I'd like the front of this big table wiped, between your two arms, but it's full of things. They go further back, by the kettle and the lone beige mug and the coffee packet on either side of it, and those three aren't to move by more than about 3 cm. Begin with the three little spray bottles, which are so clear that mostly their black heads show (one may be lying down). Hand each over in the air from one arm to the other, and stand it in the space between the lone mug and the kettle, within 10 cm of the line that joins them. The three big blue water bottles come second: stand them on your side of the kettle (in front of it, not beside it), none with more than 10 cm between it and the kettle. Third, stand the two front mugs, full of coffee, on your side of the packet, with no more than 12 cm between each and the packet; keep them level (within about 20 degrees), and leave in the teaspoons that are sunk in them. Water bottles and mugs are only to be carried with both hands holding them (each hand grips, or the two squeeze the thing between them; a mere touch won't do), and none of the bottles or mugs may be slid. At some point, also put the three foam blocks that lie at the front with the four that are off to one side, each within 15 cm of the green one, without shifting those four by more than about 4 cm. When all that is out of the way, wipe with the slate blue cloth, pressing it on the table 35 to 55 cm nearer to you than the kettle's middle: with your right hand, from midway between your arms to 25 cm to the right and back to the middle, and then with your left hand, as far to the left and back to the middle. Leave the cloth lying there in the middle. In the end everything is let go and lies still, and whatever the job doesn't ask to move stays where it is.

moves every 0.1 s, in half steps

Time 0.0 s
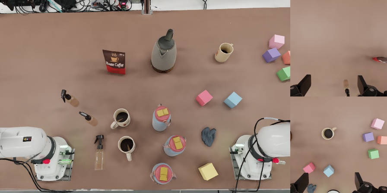C569 R634634400500600496600500507086e631592288 L364648407501600498600499510085e366593289

L502506492500500500469
L504512486500500500469
L510522474500502500469
L514530464500502500484
L525542446
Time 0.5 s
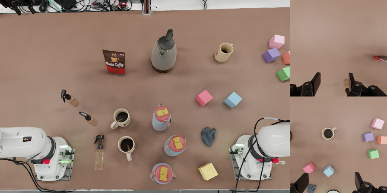C569 R634634400500600496600500507086e631592288 L365653405501600496600500509054e366593288

L533550432502504500500
L531540434
L537544432
L541548432504502500500
L543552436
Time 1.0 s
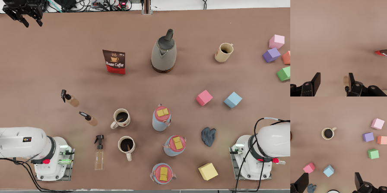C569 R634634400500600496600500507086e631592288 L370663396500600495600500506054e367592280

L553558443502502500500
L559562449502502498500
L558558455502502498500
L551556447500502498500
L541554434496502498500
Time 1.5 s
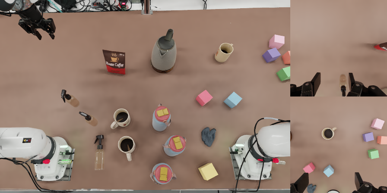C569 R634634400500600496600500507086e631592288 L378676389499600492600501503054e368591275

L533546430
L527544420496500498500
L525542414496500498500
L523538414496498498500
L519538412496498498500
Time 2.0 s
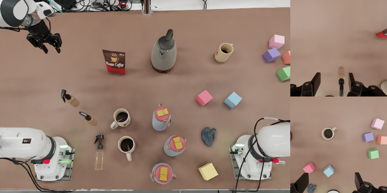C569 R634634400500600496600500507086e631592288 L382686377499599485600501501054e369591270

L517538408496498498500
L517536414496498498500
L515536410496498498500
L515538408496500498500
L515534414498500498500
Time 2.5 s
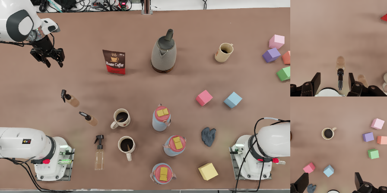C569 R634634400500600496600500507086e631592288 L383695362500597477600500500054e369591264

L513532416498500498500
L513526424498500498500
L511522432
L511512450
L510508458504498498500
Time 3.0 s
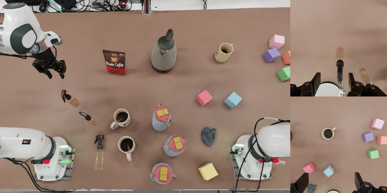C569 R634634400500600496600500507086e631592288 L384701351500596473600500500054e368592258

L510506462504498498500
L510506464502498498500
L510502472
L510500474
L510498476
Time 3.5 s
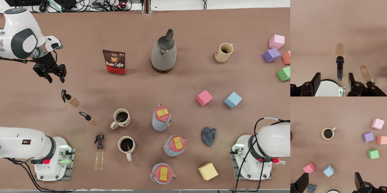C569 R634634400500600496600500507086e631592288 L384703347500596471600500500054e368592256

L510500474504500500500
L510500474
L510500472
L510498478
L510496482506498498500
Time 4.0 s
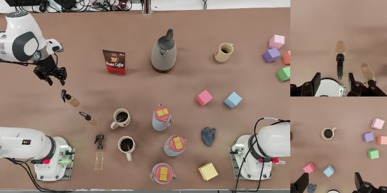C569 R634634400500600496600500507086e631592288 L384705344499595470600501499054e368593255

L510492488506498498500
L510492490506498498500
L510492492506498498500
L510492492506498498500
L508492492506498498500
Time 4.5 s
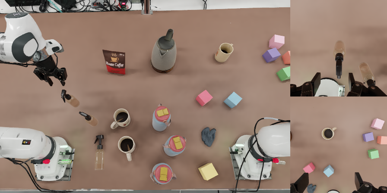C569 R634634400500600496600500507086e631592288 L385704343500596471600500500054e368593253

L506494492
L502496494
L500500498
hold
L502504504
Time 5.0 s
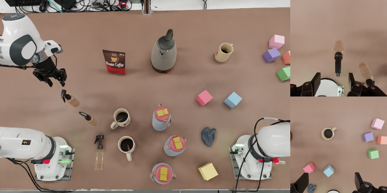C569 R634634400500600496600500507086e631592288 L385703342501596473600500501054e368594249

L502502504
L502502504
L500502504
L500502504
L500502504
L500502504
L500502504
L500502504
L500502504
L500502504
L500500504
L500498504
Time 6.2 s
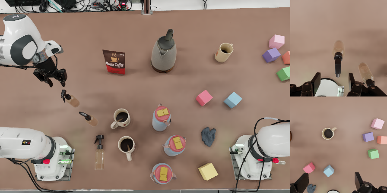C569 R634634400500600496600500507086e631592288 L385704342500596472600500501054e368594250

L500496504
L500496502
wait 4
L500506496
L500510494
L502526490
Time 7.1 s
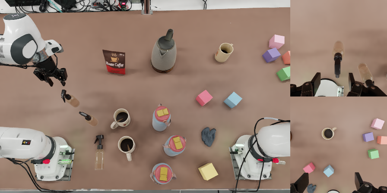C569 R634634400500600496600500507086e631592288 L385704342501596472600500501054e368593251

L504542486500502502500
L506562480
L508570478
L506562480
L506554480
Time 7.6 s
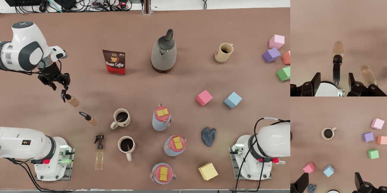C569 R634634400500600496600500507086e631592288 L386713340499596471600501500054e368593254

L504544484
L504536486
L504532486
L506530488
L506530488
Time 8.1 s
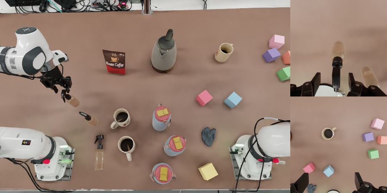C569 R634634400500600496600500507086e631592288 L386718339499596471600501500054e368593255

L506528488
L506528488
L504528488
L504522490
L504518490
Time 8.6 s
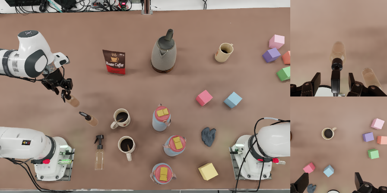C569 R634634400500600496600500507086e631592288 L386721338499596471600501500054e369592256

L506512492
L506510492
L506510494502500500460
L506510494502500500460
L504508494502500500460
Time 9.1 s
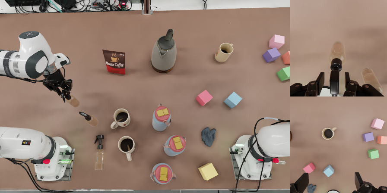C569 R634634400500600496600500507086e631592288 L386722338499596472600501500033e369592257

L502506494502500500460
L500502496502500500475
L500500498502500500484
L500500498500500500484
L500500498500500500484
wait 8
R486502504502500500500
R470506510504500500500
R456508514506498500500
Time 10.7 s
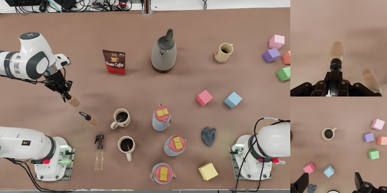C569 R633634400501600497600500507086e630592288 L387722337499596472600501500015e369592257

R448512517508498500500
R434516519510500502500
R424518519512500502500
R414518519512500502500
R406518517514498502500
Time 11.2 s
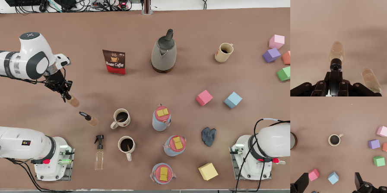C569 R620637405501600503600499509086e629592287 L387722337499596472600500500015e369592257

R416516511512498502500
R416516509514500502500
R416514505514500502500
R424512503514500502500
R420512499514498502500
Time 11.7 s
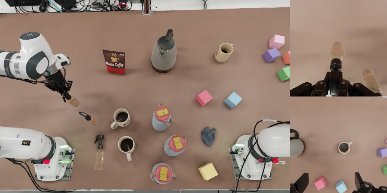C569 R603640409499600510599500511086e627592287 L387722337499596472600500500015e369592257

R418512497516498502500
R424512495516500502500
R422512491516500502500
R422510489518500500500
R428508487516500500500
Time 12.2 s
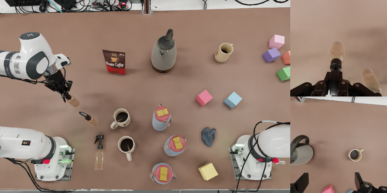C569 R586643411496598518599502513086e625592286 L387722337499596472600500500015e369592257

R428508483518500498500
R426510483518498498500
R434508483518498498500
R432508479518498498500 L498496498
R430508479520500498500 L498490498
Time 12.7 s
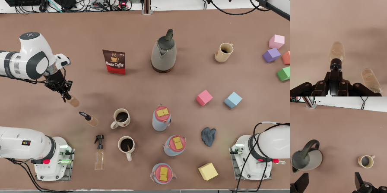C569 R569646411493596526599502516086e623592284 L387722337499596472600500500015e369592257

R436506479520500496500 L498488498
R432508473520500498500 L498472498
R430508471520500498500 L498458498
R438506471518500498500 L498450498
R436504467520498498500 L500426502
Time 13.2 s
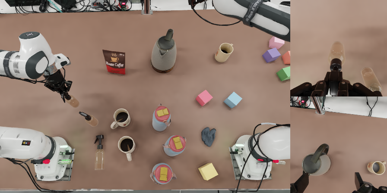C569 R553649408492594535598502518086e621592283 L387721337499596471600501500015e368593255

R434504465520498500500 L502408504
R440502465520500500500 L502404506
R440502461520500500500 L512400518504502500490
R438502457522500500500 L522402528
R444502459520498500500 L526410532502504500490
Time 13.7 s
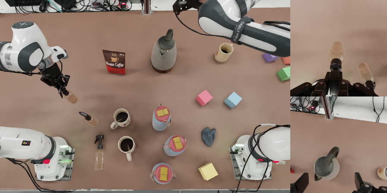C569 R537651403489590543598502520086e620592281 L389708339499596473600500499015e368594250

R443504453520498500500 L540416540
R443504451520498500500 L549422549498506500490
R449502453520500500500 L549432549498506500490
R447504449520500500500 L557438555496506500490
R447506445522500502500 L561444557494506500490
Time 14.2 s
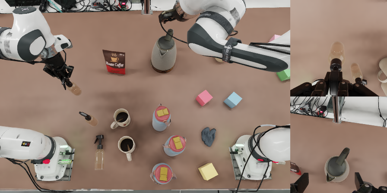C569 R523654395487585551597501522086e618592279 L398697346499597476600500495015e368593252

R451506449520498502500 L559450555492506500490
R451508443520498502500 L565450555490506502490
R453508441520498502500 L569448555490506502490
R457506446520500502500 L565450551492506500490
R455508442520498502500 L571450549492506500490
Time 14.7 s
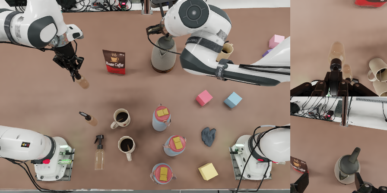C569 R511658385485580558597501524086e617592277 L411690353497597475600500490015e370592262

R453510439520498504500 L573452547494506500490
R457510444518498504500 L570454543494506502490
R457514440518498504500 L576456539494506502490
R455514438518498504500 L578456537494506502490
R457514442518498504500 L572460535494506502490
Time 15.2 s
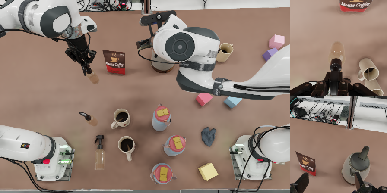C569 R501661373482574565597500526086e615592275 L426684357497597475599500486015e373591271

R455518438518498504500 L574460531494506502490
R451520435516496504500 L576460527494506502490
R455522442514498504500 L570460525494506502490
R455524440514498504500 L572458521494506502490
R455526438514498502500 L574456519496508504490
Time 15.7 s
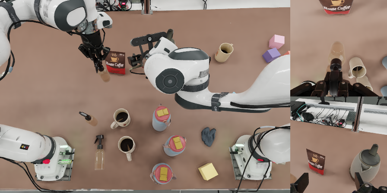C569 R492665361479567571596501528086e614592275 L442679358496597474598499482015e376592278

R457526442514498502500 L568458519496506504490
R457526438514498502500 L570458515496506504490
R455526436514498504500 L570458513496506506490
R459522442512500504500 L560460513498506506490
R461520446510500504500 L556460513498506506490
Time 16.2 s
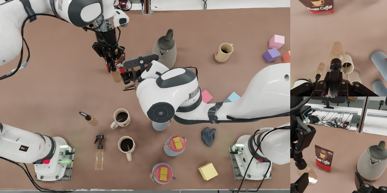C569 R484671348477561575595500530086e611593277 L458674354496596473597497478015e380594285

R465516454510500504500 L550462513500506506490
R466510462510498504500 L542464514500506506490
R472504478508500504500 L522472520500504506490
R474502482506500504500 L514476522500502508490
R474500484506500504500 L508478524500502508490
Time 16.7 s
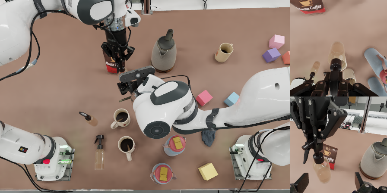C569 R481675340475558577595500530086e608594279 L467670351496596472597497475015e383595288

R474500482506500504500 L508478524502502508490
R476498486506500502500 L504482526502502506490
R478496486506500502500 L500484526502502506490
R478496488506500502500 L496484528502500506490
R478496488506500504500 L494484528502500506490
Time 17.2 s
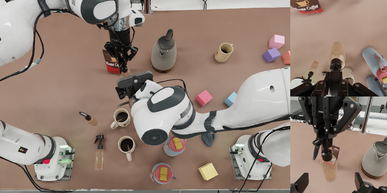C569 R479676337475557578595499531086e607595280 L470669350496596473597497474015e384595290

R478498488506500504500 L496484526502500508490
R478498488506500504500 L496484526502502508490
R480496490 L496484526502502508490
R482494494 L492486528502500506490
R484492500 L488488530502500506490
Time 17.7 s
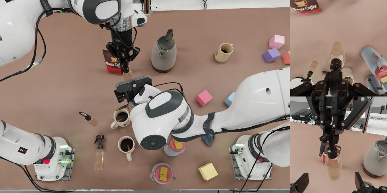C569 R478677335475556579595500531086e605595281 L472668349495596473596497473015e385596291

R486490502 L486488532502500506490
R486490502 L486488532502500506490
R488492500 L486488532502500506490
R492496500 L490490528
R496498500 L494492522
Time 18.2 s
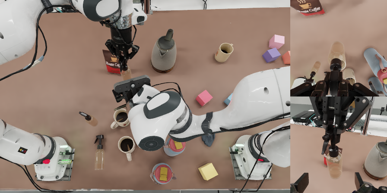C569 R476676335474554580595500531086e605596282 L470667352493596474596500473015e385596292

L496494514
L496496506
L496498500
L496498498
L498498496
L498500496
L498500496
L498500496
L498500496
L498500496
L498500496
L498500496
L498500496
L496500498
L496500498
L496500498
L496500498
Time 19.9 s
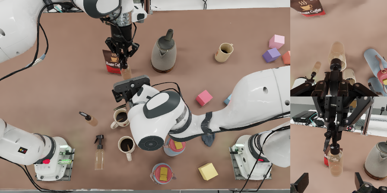C569 R476676335474554580595500531086e604596283 L470667353492596473596500473015e386597294

L496500498
hold
hold
hold
hold
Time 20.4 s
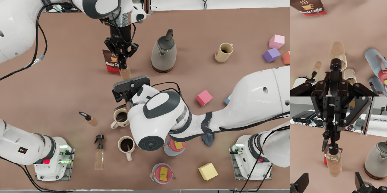C569 R476676335474554580595500531086e604596283 L469667353492596474596501473015e386597293

hold
R502502504
R500506508 L504500502
R496516522 L504500502
R492526534
R485542554
R479560566
R471572574494498498500
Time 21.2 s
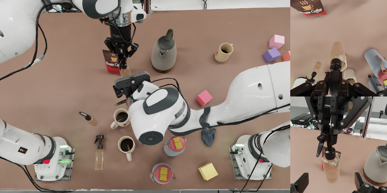C569 R476678342475551582595499530086e603597286 L470667353492596474596501473015e386597293

R465572570492498500500
R461560556492498500500
R462550546492498502500
R464542538492498502500
R466536534492498502500
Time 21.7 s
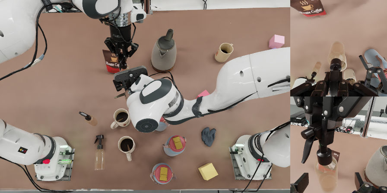C569 R474686352475552582595498530086e599601294 L470667353492596474596500474015e386597293

R468534530494498502500
R470532526494498502500
R472532522494496502500
R472532520494498502500
R474528516494498502500
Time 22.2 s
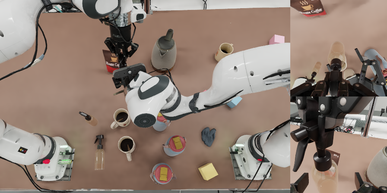C569 R473688356475553581595498530086e597602297 L470667353492596474596500474015e386597293

R474528514494498502500
R474528514494498502500
R476526512494498502500
R478524510494498502500
R478522506496496502500
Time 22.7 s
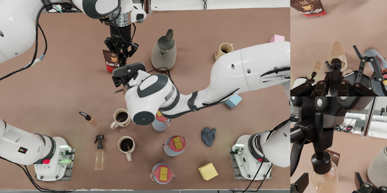C569 R472689357475553581595498530086e596603299 L470667353492596474596500474015e386597293

R478520504
R480520504
R480522504494498502500
R482520504494498502460
R486514504496500502460
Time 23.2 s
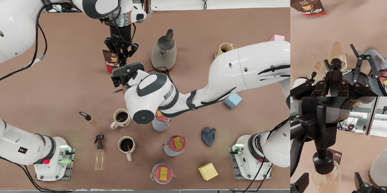C569 R470691358474554580595500531077e595604300 L470667353492596474596500473015e386597293

R490508502498500500460
R496500500500500500460
R500496498500500500460
R504496498502500498460
R504498498502500498460
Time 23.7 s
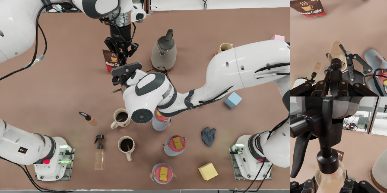C569 R469692358474555579595501531043e594605301 L470667354493596474596500473015e385597293

R504498498502500498460
R504498498502500498460
R504498500
R504498500
R504498500
R504498500
R504498500
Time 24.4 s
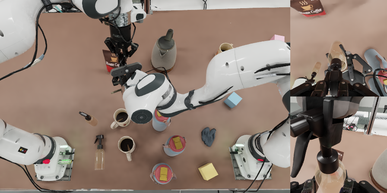C569 R469692358474554580595500531043e594605301 L470667353493596474596500473015e386597293

R504498500
R504498500
R504498502
R504498502
R504498502
R504498502
R504498502
R504498500
R504498500
R504498500
R502496500
R502496500
R502496500
L500500500500500500539
L500500500500500500539
L500502500500500500539
